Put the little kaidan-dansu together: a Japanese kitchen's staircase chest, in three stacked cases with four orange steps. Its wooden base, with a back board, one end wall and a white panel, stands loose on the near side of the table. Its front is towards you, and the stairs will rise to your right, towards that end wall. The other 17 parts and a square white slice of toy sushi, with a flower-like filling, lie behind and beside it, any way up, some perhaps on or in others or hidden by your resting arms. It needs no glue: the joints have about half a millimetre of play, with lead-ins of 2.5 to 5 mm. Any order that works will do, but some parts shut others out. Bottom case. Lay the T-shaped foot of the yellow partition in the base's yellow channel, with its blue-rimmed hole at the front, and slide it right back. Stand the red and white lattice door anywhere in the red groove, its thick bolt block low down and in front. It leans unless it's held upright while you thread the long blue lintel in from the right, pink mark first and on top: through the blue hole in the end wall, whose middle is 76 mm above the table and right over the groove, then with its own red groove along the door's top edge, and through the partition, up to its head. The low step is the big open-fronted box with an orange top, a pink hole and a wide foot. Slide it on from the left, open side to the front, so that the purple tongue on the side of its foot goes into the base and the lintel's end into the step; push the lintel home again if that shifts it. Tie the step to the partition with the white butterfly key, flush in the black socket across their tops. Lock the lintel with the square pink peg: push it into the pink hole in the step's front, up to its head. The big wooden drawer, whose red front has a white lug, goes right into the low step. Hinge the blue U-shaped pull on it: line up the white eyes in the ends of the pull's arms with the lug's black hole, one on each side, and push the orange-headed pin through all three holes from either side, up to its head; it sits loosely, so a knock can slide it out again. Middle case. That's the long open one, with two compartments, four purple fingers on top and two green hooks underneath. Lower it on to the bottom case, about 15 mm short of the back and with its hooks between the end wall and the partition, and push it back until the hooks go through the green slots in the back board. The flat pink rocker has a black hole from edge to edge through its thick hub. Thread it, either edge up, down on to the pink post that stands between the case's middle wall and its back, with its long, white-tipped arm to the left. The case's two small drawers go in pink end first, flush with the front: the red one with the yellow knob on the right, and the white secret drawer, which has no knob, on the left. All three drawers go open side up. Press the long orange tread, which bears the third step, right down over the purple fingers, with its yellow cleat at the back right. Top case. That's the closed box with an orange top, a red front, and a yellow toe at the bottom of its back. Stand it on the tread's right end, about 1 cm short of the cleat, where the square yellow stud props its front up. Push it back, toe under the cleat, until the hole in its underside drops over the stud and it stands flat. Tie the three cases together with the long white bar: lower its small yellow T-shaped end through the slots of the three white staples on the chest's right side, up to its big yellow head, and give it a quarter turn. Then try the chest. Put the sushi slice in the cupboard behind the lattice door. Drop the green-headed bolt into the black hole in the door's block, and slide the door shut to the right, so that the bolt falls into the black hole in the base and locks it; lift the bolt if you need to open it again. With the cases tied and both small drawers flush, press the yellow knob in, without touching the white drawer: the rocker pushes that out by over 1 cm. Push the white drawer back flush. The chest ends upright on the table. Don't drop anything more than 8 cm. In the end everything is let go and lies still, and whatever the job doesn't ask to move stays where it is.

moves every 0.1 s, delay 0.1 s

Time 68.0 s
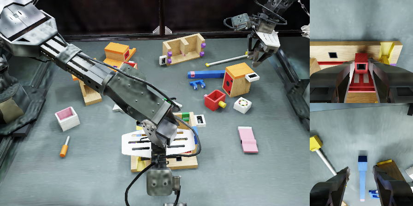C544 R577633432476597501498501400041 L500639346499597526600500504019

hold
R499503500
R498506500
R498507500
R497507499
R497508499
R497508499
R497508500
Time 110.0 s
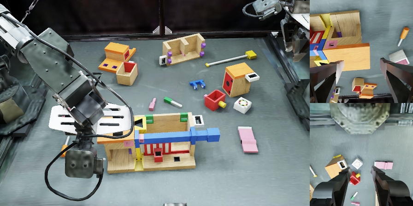C544 R582597388498600500498500400036 L469616350497593536600505497055

L500497528484501501500
L499501531482502502500
L500501526485500501500
L501503531485499501500
L500506531482502502500
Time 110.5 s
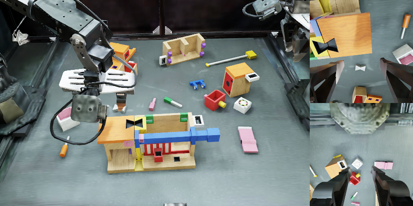C544 R582597388498600500498500400036 L470615364496599512600505493055

L501506525485501501500
L502508529484499501500
L501511529482501502500
L501509525485500502500
L501511528484499502500
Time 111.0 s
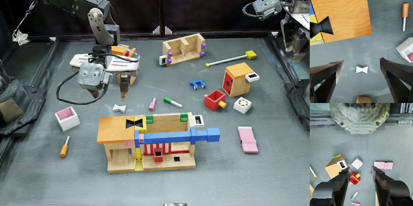C544 R582597388498600500498500400036 L471617377494599488599505488055

L501514527481501502500
L501514523484500503500
L500516526484499504500
L501518525481501503500
L501516521484500503500
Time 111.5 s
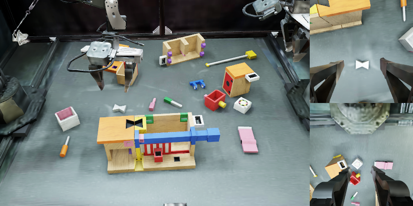C544 R582597388498600500498500400036 L471621387492595469599503485055

L503516525483499503500
L505518523482501502500
L504516520484501502500
L503517517485500502500
L503517511486501501500
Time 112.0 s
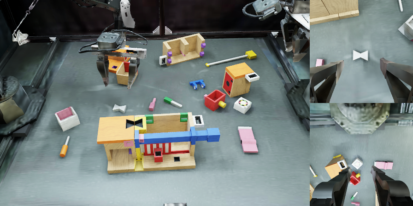C544 R582597388498600500498500400036 L472628399489584447598502482055

L503517509487501501500
L502515508488500501500
L502510504491500501500
L501508499494500501500
L500507495496500501500
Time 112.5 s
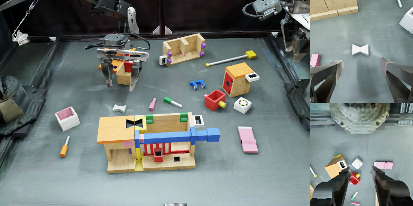C544 R582597388498600500498500400036 L472635404487574434598500480055

L500508493
L499508493
L498509491
L498509490497500501500
L497507491497501501500
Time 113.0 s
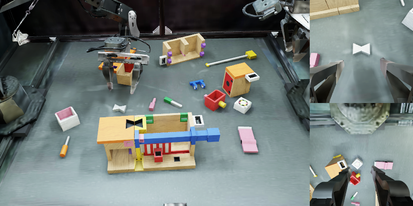C544 R582597388498600500498500400036 L473637403487573433598500481055

L497505492497501501500
L498503493
L498503493
L498502493
L498502494
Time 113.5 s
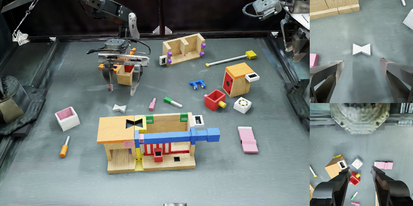C544 R582597388498600500498500400036 L473638402487572432598500481055

L498502495
L498501497
L499501498
hold
hold
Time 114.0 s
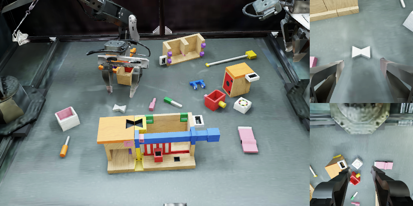C544 R582597388498600500498500400036 L472639401486571431598500481055

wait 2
L500502497
L499504495
L499505495
L500506495
L500506495
L500506495
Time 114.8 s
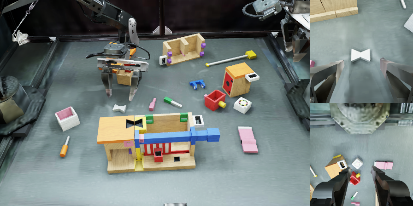C544 R582597388498600500498500400036 L472640399486571431598500480055

L500506496
L499506495
L500506496
L500506495
L499506495
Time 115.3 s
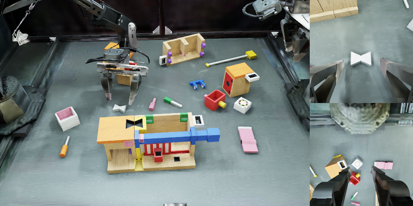C544 R582597388498600500498500400036 L471643397486571431598500480055

L499506496
L499506496
L500507496
L500505497
L500505498
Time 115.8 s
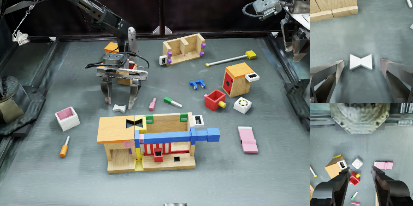C544 R582597388498600500498500400036 L471645395486571431598500480055

L500505500
L500506500
L501506500
L500500500
L500500500
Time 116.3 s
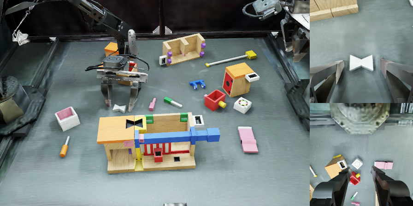C544 R582597388498600500498500400036 L471646394486571430598500480055

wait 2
L499495501
L499488502
L499491502
L501497503
L501501502
L501501502
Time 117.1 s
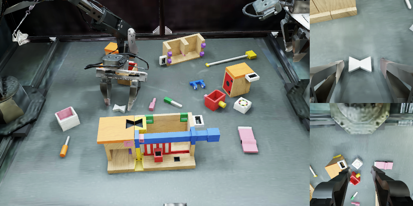C544 R582597388498600500498500400036 L470645394485570430598500480055

L501500502
L501500502
L501499502
L501499502
hold
hold
L501499502
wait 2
L501500501500500499460
L501500500500500500460
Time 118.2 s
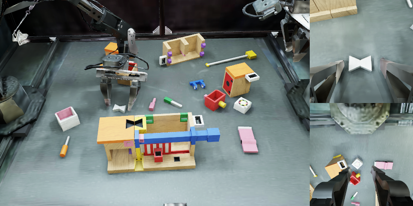C544 R582597388498600500498500400036 L471646394486571431598500480049

L500499501500500500460
L500499500500500500466
L500499500499500500466
L500499500499500500466
hold
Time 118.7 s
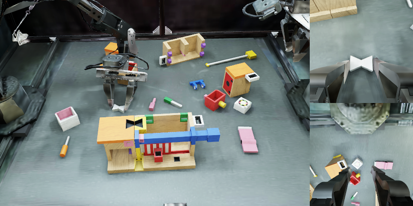C544 R582597388498600500498500400036 L470646394486571431598500480035

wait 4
L504497500501500498490
L507494499502501497490
L507482498
L504473498
L503462486500498501490
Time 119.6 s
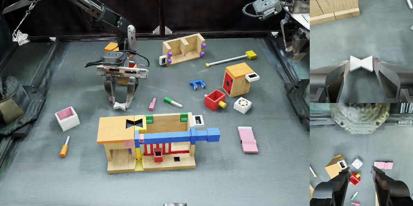C544 R582597388498600500498500400036 L472643395487571431598498480035

L502456474499496502490
L508458462499494501490
L512463456499493501490
L514467449499493502490
L516468445499493501490
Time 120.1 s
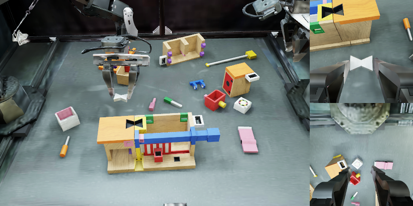C544 R582597388498600500498500400036 L476625384493571430599499489035

L516472449500494500490
L516476455500495499490
L514480461500495499490
L511485473500497499490
L510494475500497499490
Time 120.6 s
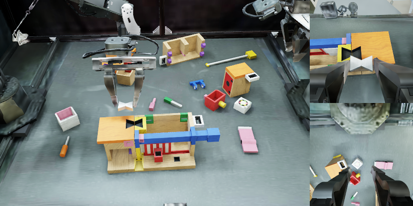C544 R582597388498600500498500400036 L481615365498571429600501498035

L510500477500496500490
L509503476500496500490
L508503478
L506504483
L504507488
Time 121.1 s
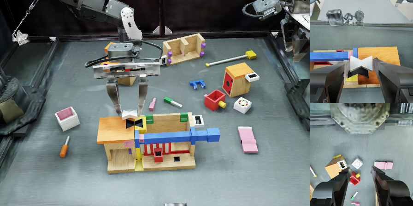C544 R582597388498600500498500400036 L484614357502571429600500502035

L503509493
L502511495
L501512495500499501490
L500513495
L499514495
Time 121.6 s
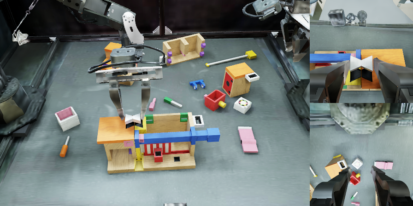C544 R582597388498600500498500400036 L486616356503571429600499504035

L498511495
L497508495
L497506495
L498506495
L497506496
L497506496
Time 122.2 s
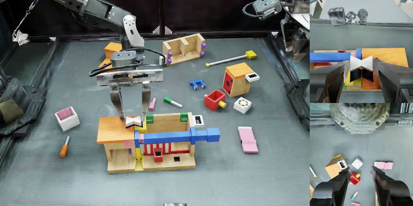C544 R582597388498600500498500400036 L486618356504571429600499504035

L498504496
L499503498
L500502499
hold
hold
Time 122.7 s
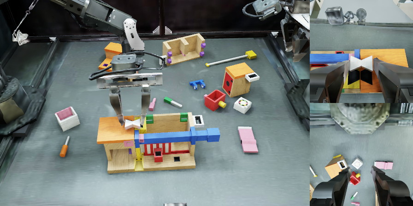C544 R582597388498600500498500400036 L486619355502571429600500503035

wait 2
L500502500
L500505499
L500506499
L500506499
L499505500
L499505499
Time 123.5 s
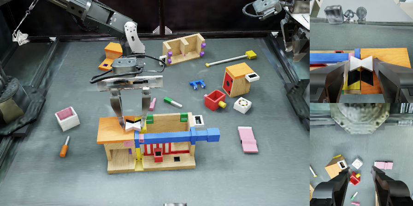C544 R582597388498600500498500400036 L486621354502571429600500503035

L500505500
L500505500
L500507500
L500500500
L500500500500500500490
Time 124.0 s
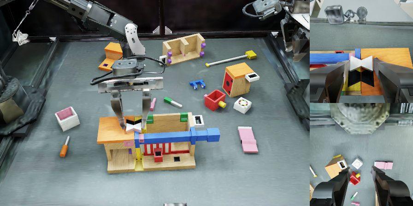C544 R582597388498600500498500400036 L486622354503570429600499503035

L499500500
hold
L500498503
L501496504500499499490
L503494505
L502493507501498499490
L502490508
L502490508502498499490
L503488509
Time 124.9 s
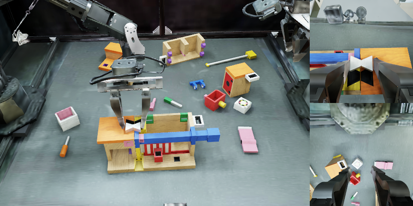C544 R582597388498600500498500400036 L486622354502571429600500503035

L505487509
L506486508
L507490510
L506494511
L505497512
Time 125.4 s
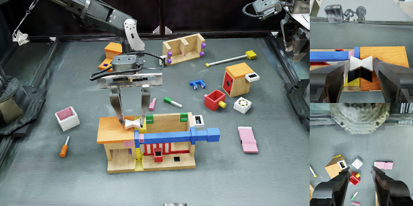C544 R582597388498600500498500400036 L486620356502571430600500503035

L505496512
L504497513
L503497511
L502499507500500499490
L500502504
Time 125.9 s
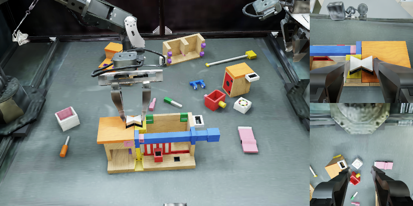C544 R582597388498600500498500400036 L486620359503571430600500504035

L499504503500500501490
L498504502
L499503502
L499502502
L500501503
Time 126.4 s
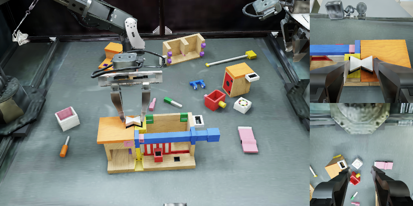C544 R582597388498600500498500400036 L486621359502571430600500503035

L500500503
L500500503
L500500503
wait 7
L500502498
L500504498
L500505498
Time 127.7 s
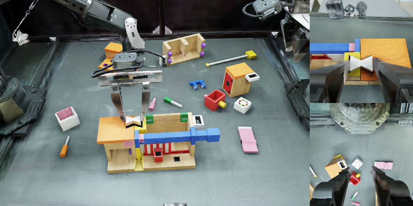C544 R582597388498600500498500400036 L485622359503571430600500504035

L500507497
L500508497
L499508498
L499508499
L499510501
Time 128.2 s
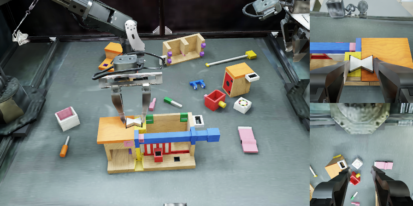C544 R582597388498600500498500400036 L486623359504571429600500505035

L499509501
L498508501
L500500500500500500490
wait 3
L500501501500500500516
L500501501500500500516
L500501501500500500514
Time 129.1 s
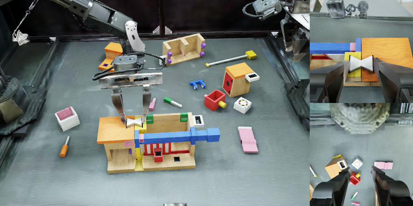C544 R582597388498600500498500400036 L486623359504570429600499505042

hold
hold
hold
hold
hold
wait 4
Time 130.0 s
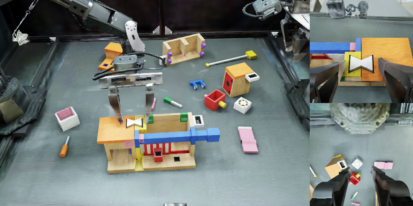C544 R582597388498600500498500400036 L486623359504570429600499505050

hold
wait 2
R499501499 L502497500501500499500
R499502499501500499500 L504492500501500498500
R489509489502496503500 L503485509
R480515480502492506500 L503476516
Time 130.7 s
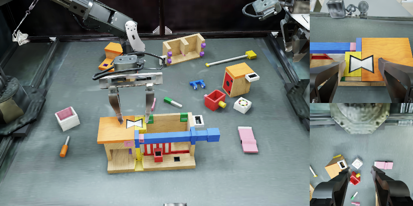C544 R582598388498600500498500400036 L486623359504570429600499504050

R484514482502492505500 L503477515
R483515481502492506465 L498478512501495500500
R480518479503492508464 L493479509503493502500
R477520475503491509478 L489479508503491503500
R476520474503490509500 L485483508504489504500
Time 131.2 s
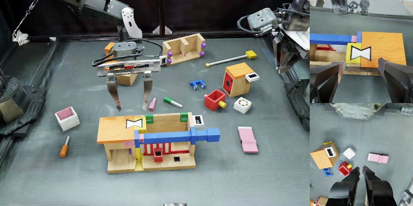C544 R573603379486599503510504401002 L485618366506573431599502510050

R474520474503490510500 L482485507505488505500
R476519476503490510500 L483487505505488505500
R476519475503490510500 L482487505505488505500
R475520475503490510500 L481487505505487505500
R475519475503490510500 L481486504505488504500
